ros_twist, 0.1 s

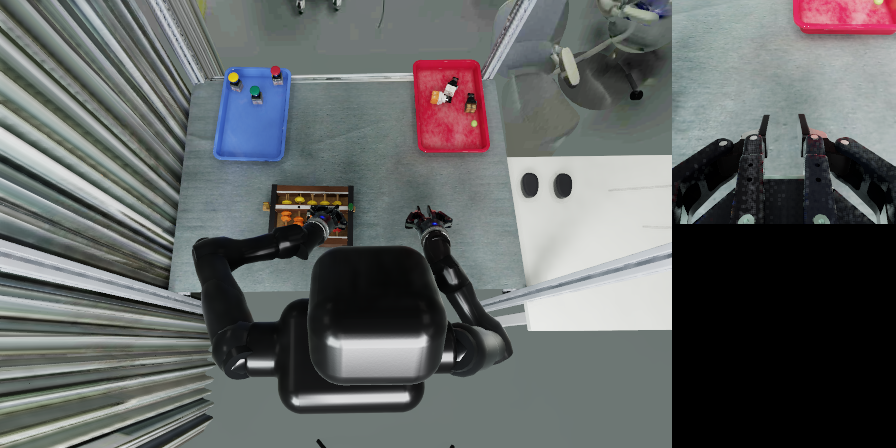R 402 -233 118, 74 1 -67, 2 -100 0, 29. L 424 35 69, 65 -33 -68, 46 89 0, 0. Camera 8 14 1247, 30 2 -96, 1 -100 -2

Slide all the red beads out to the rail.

right_twist: {linear: {x: 0.000, y: 0.000, z: 0.000}, angular: {x: 0.00, y: 0.00, z: 0.00}}
right_gripper: {position: 0.029}
left_twist: {linear: {x: -0.004, y: 0.003, z: -0.023}, angular: {x: 0.00, y: 0.02, z: 0.02}}
left_gripper: {position: 0.000}
